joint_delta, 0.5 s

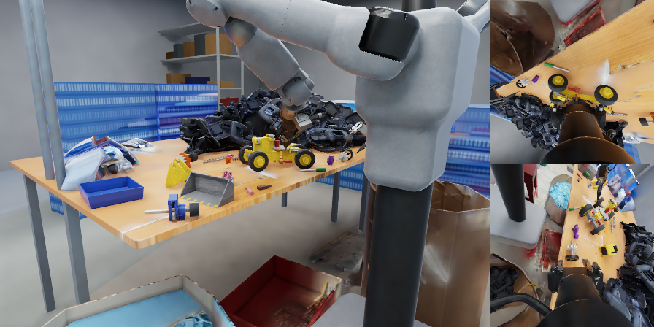R joints -46 -26 -29 107 14 34 -16, 330 -416 48, 39 47 -79, 86 12 50, 58. L joints 131 61 -85 -125 43 7 36, 426 -79 85, 48 -50 -72, 50 83 -25, 0. Camera -249 853 295, 67 -71 -23, -73 -68 0

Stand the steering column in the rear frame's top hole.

R494523508500492478498501 L500500500500500500500501
